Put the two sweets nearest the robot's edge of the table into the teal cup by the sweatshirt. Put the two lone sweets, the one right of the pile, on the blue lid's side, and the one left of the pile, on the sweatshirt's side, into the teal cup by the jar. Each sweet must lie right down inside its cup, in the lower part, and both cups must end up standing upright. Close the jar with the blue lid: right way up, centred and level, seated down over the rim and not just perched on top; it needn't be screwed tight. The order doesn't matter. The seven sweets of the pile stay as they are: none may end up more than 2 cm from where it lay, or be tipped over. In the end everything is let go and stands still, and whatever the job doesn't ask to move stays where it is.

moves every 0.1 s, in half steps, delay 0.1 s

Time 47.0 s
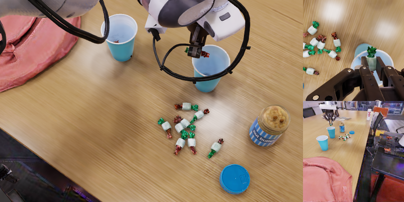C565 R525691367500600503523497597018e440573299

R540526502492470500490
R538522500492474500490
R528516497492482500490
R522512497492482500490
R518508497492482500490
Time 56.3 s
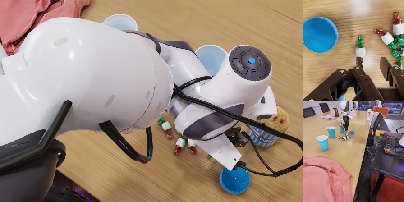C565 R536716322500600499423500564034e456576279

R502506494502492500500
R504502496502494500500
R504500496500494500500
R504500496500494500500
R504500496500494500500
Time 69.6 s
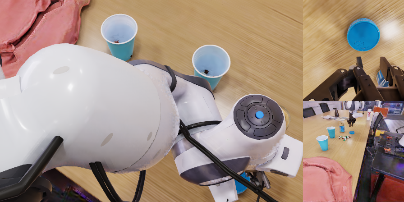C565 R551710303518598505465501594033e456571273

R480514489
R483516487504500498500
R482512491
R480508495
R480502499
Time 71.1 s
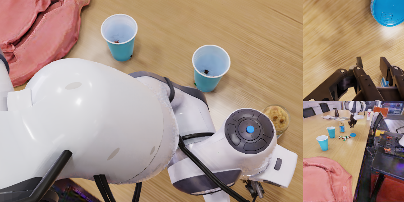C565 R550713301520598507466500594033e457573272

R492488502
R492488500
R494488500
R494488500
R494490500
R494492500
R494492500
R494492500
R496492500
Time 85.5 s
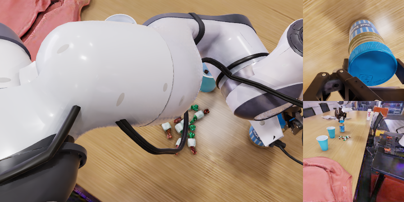C565 R570698330518598508457500590072e459586281

R504514502
R504514502
R504518500
R502520500
R500524500
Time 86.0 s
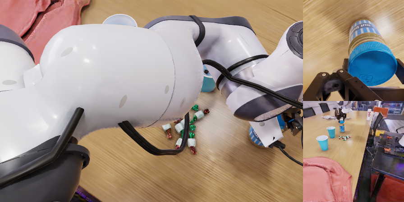C565 R570700331518598508457501590072e460588282

R502526500
R504520502
R506518502
R506518502
R504516502
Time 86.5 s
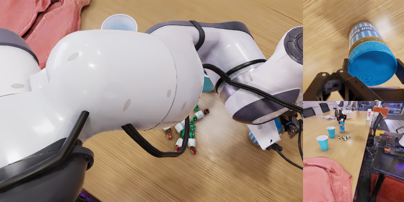C565 R570704330517598507457501590072e460590282

R506512502
R504510502
R504510502
R504510502
R504510502
R502510502
R502508500
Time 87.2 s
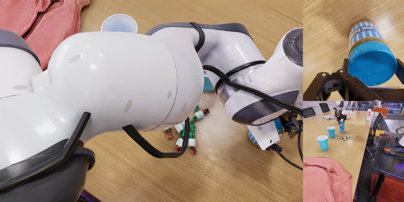C565 R570704331517598508457501590072e460590282

R502508500
R500504500502500498516
R500500500502500498516
R500500500502500498516
R500496500502500498510
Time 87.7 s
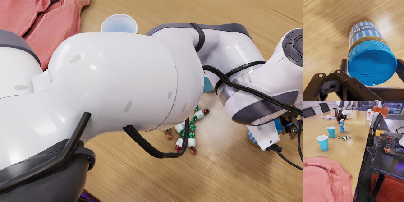C565 R570705331518598508457501590087e460590282

R500476500
R500458500
R496434498
R492414496
R482396491
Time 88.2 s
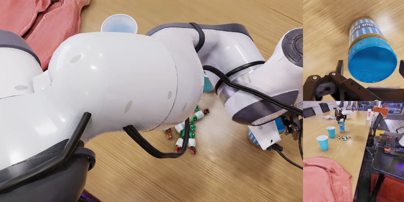C565 R572701331520598509457501590088e460589282

R469386485
R455392478498500506500
R445398474498500508500
R443420473498500508500
R443438473498500508500
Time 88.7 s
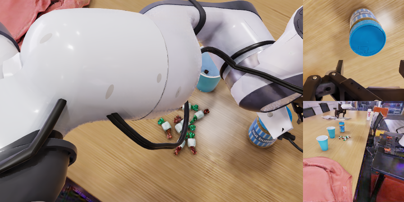C565 R572685331522597510457501590088e457580280

R449458476498498508500
R455472480498498508500
R461480482498498506500
R465482484498498506500
R469480487
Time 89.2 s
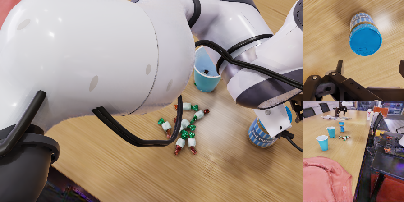C565 R569683330520597509457500590088e455575279

R471478487
R473476487
R473476487
R473476487
R473478487
R473478487
R472480489
R474482489
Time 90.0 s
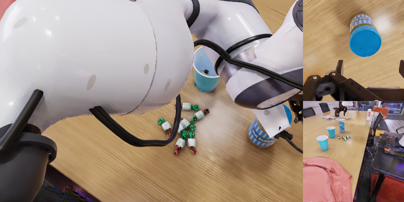C565 R569682330520597509457500590088e455574279

R476486489
R476488489
R478488489
R478488491
R478486491
R480486491
R480486491
R480486491
R480486491
R480486491
R480488491
R484490493
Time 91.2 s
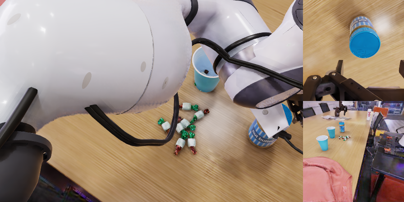C565 R567680329519598509457500590088e454572279

R490496496
R494500496
R498502498
hold
hold
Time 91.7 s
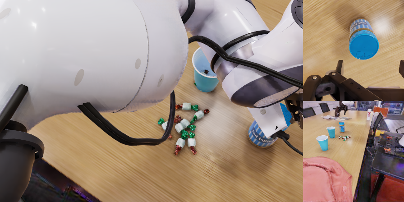C565 R566680329519598509457500590088e453570278

hold
hold
hold
hold
hold
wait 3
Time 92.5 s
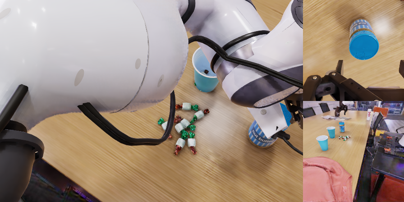C565 R566680329518598509456500590088e453570278

hold
hold
hold
hold
hold
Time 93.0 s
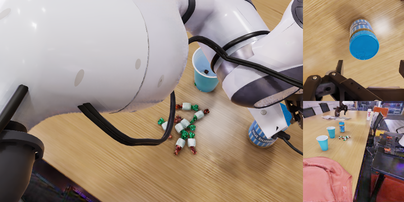C565 R566680328518598509456500590088e453570278

done
